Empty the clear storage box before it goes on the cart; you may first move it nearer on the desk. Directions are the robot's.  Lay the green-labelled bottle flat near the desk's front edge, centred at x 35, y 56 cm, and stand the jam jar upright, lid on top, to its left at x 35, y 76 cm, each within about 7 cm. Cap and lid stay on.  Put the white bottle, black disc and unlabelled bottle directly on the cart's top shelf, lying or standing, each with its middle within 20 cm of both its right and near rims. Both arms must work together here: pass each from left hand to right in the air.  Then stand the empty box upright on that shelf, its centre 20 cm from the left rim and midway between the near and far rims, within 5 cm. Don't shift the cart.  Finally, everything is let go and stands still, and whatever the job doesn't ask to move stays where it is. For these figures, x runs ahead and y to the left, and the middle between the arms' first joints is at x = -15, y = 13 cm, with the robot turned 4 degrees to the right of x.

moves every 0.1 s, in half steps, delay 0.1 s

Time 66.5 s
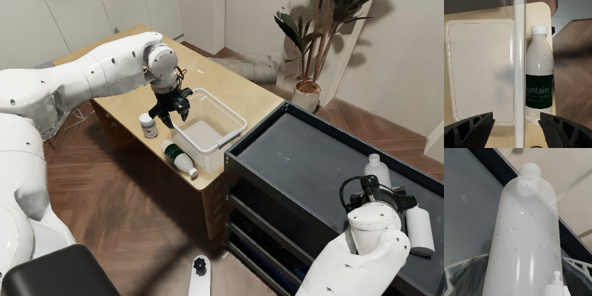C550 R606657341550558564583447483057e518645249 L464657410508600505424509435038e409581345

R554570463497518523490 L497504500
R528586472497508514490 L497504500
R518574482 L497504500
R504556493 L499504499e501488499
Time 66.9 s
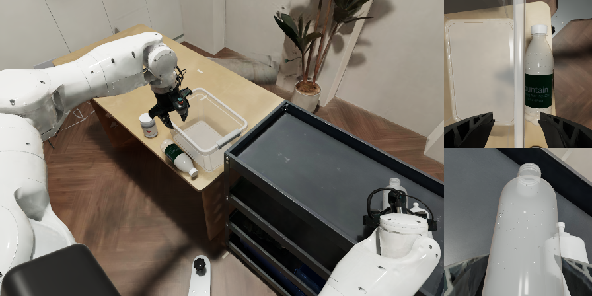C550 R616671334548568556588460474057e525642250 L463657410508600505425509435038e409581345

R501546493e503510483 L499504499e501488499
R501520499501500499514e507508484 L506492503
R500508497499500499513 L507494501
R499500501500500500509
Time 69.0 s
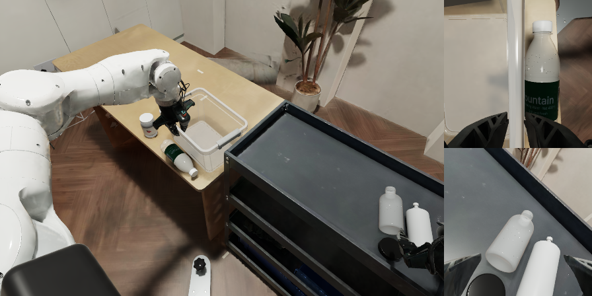C550 R614650316517558580593465506074e540645229 L464669410508600506424510435013e412583346

R494502503 L497502500500498500488
R494502503
R494502503
R494502503
R494502503
R499500501
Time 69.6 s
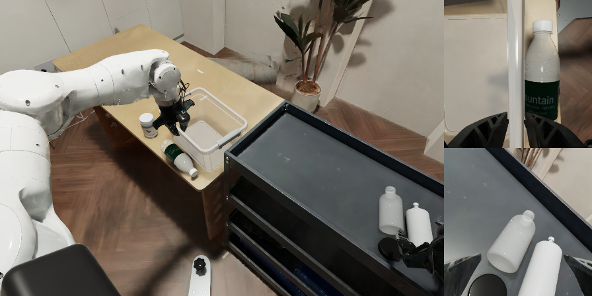C550 R614650316516558580593465507074e540645229 L464669410508600506425510435013e411583346

hold
hold
L503484506
L507466513
L510432516
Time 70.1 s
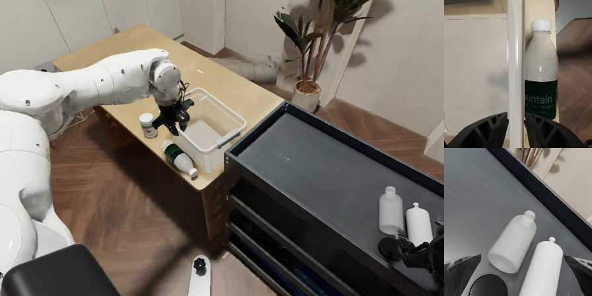C550 R614650316516558580593465507074e540645229 L464668410507600505425508434013e412582346

L514408514
L511382514
L510368513
L514358514
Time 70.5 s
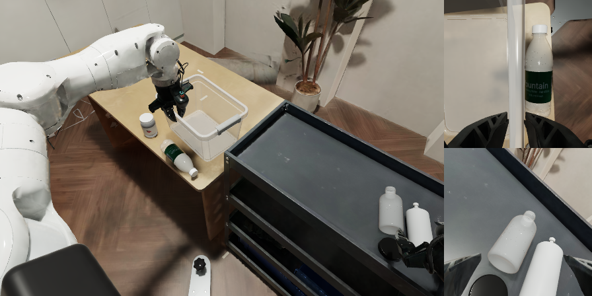C550 R614650316516558580593465507074e540645230 L464650412506600504425507434013e412578346

L514358511
L551386492
L588412469504498499490
L616450449
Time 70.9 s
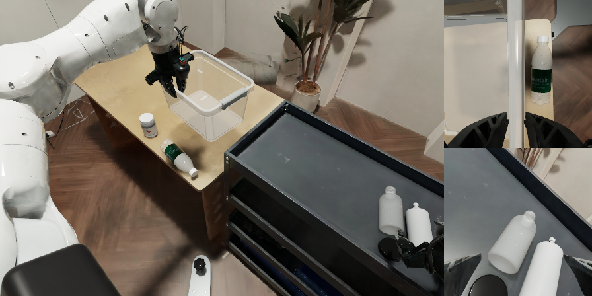C550 R614650316516558580593465507074e540645230 L469628411507600504426508433013e417569345

L630472444504500499490
L633492438
L630498438501500501490e578468496
L630498435e588468492
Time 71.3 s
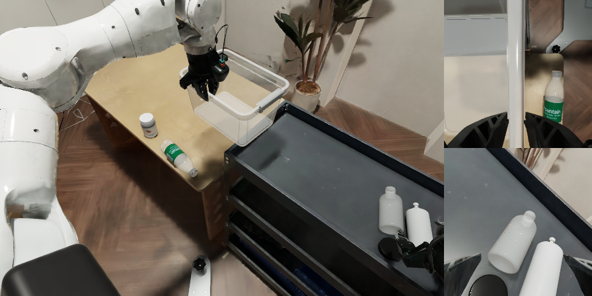C550 R614650316516558580593465507074e540645230 L494624399508600505429509430013e428563345

L632492437504500501490
L635492437
L633498435501500501490
L630500435500498500490
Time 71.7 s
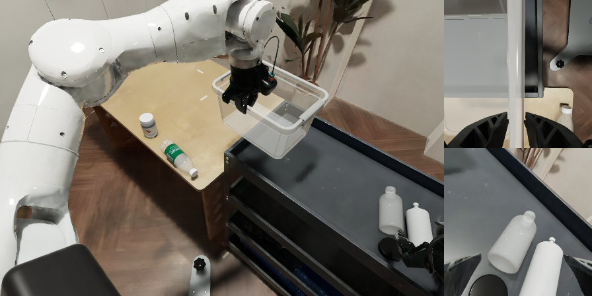C550 R614650316516558580593465507074e540645230 L519623387507600506431509429013e446560343

L632500434500498500490
L629510434
L626518434501500501490
L582552452
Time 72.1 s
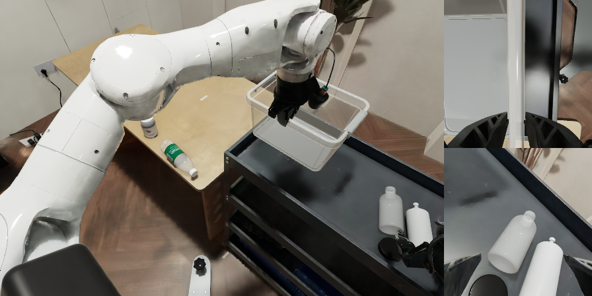C550 R614650316516558580593465507074e540645230 L544625376507600506433509426013e467562337

L543582469
L510572490
L501548496
L501518501e500496500
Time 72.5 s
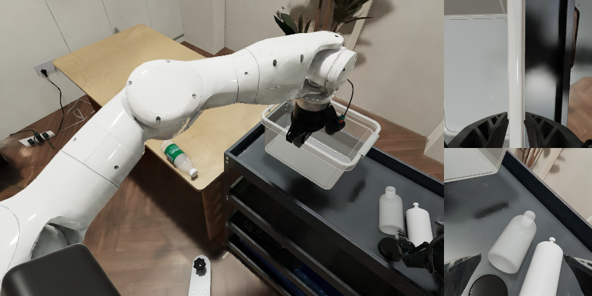C550 R614650316516558580593465507074e540645230 L552638370506600506432509427013e476569333

Le501490496
L506488503
L506488500
L504492501
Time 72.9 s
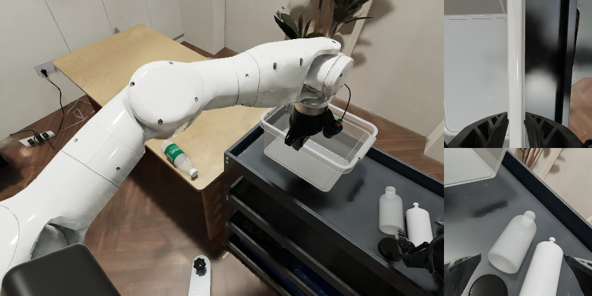C550 R614650316516558580593465507074e540645230 L552640370506600506433508426013e476569333

L504492501
L504492501
L504492501
L504494501
L503494503
L503494503
L503494500
L503494500
L503494503
L503492503
L503492503
L503494500
L503494500
L503494500
L503492503
L503492503
L503492503
L503494500
L503494500
L503494500
L503508500
L503520500
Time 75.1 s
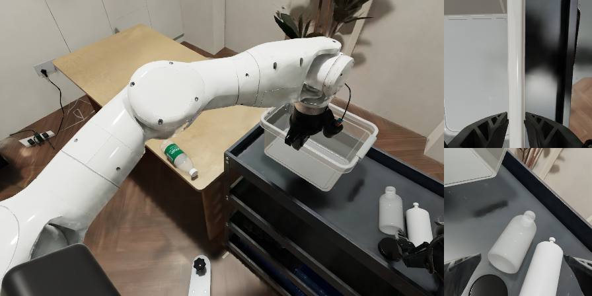C550 R614650316516558580593465507074e540645230 L552640371506600506433509427013e476569333

L500534500
L500538500
L500532500
L501526499
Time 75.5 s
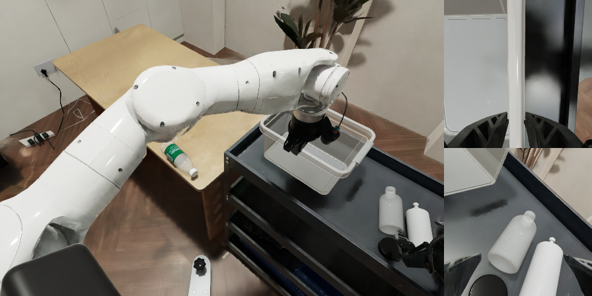C550 R614650316516558580593465507074e540645230 L552647371507600506432509427013e476572334

L501514499
L501504499
hold
hold
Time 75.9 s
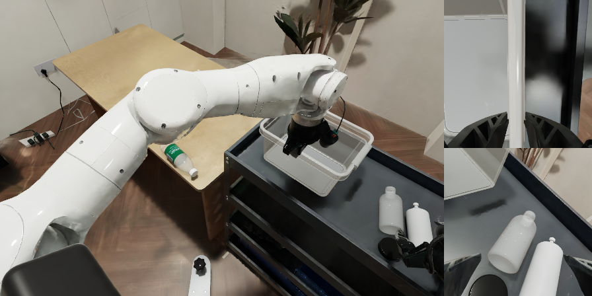C550 R614650316516558580593465507074e540645230 L552649371507600506433509427013e476573334

L500502500501500499540
L500502500501500499540
L497486497500500500540
L499468499500500500533
L475436491500500500520
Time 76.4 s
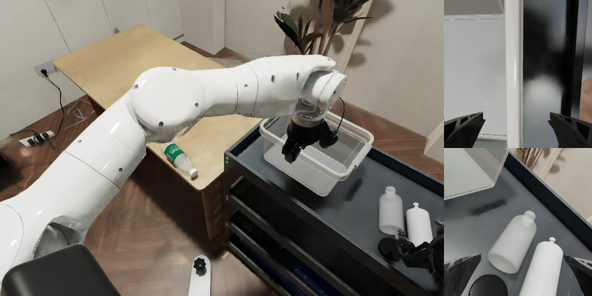C550 R614650316516558580593465507074e540645230 L552648370507600507433510427061e474571335

L448414487500500500508
L421420488
L404438488
L421460491
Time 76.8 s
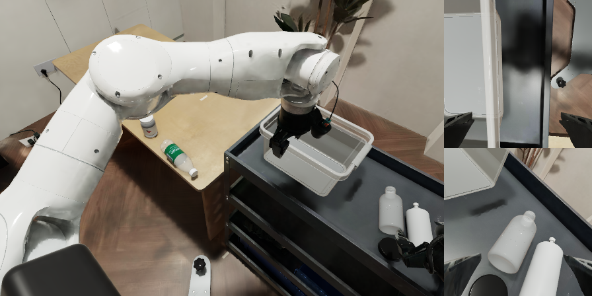C550 R614650316516558580593465507074e540645230 L541635366506600506432509427075e463561338

L448470498
L476486501
L492494503e490486496
Le499490496
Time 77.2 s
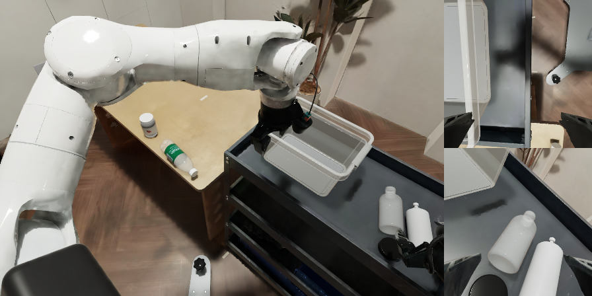C550 R614650316516558580593465507074e540645230 L532631366507600506433509426075e451556341

L501494499
L501496499
hold
hold
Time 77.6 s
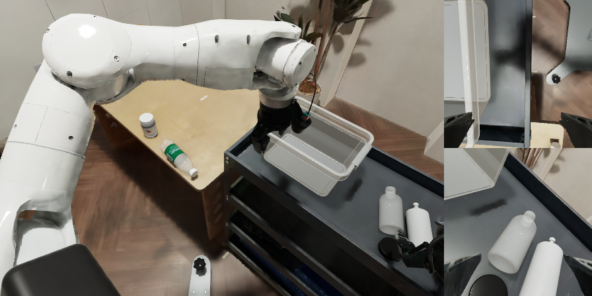C550 R614650316516558580593465507074e540645230 L531631366507600506433509426075e451555340

hold
hold
hold
hold
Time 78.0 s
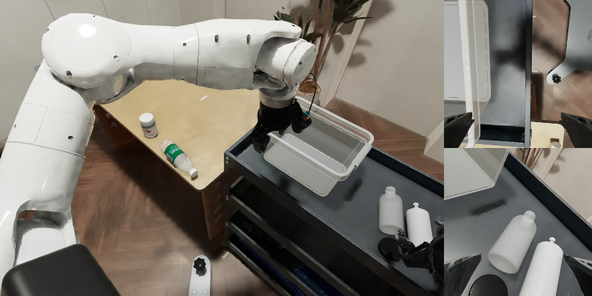C550 R614650316516558580593465507074e540645230 L531631366507600507433509427075e451555340

hold
hold
hold
hold
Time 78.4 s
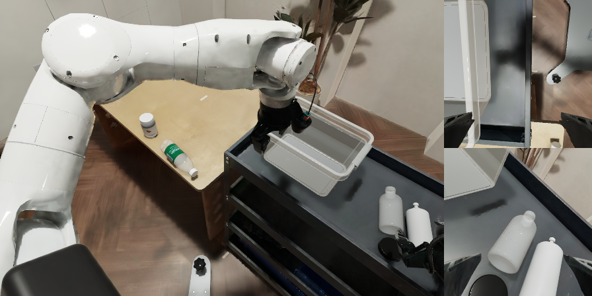C550 R614650316516558580593465507074e540645230 L531630366507600507433509427075e451555340

hold
hold
hold
hold
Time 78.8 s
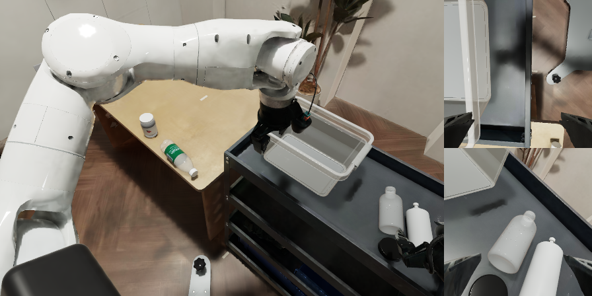C550 R614650316516558580593465507074e540645230 L531630366507600507433509427075e451555340

done
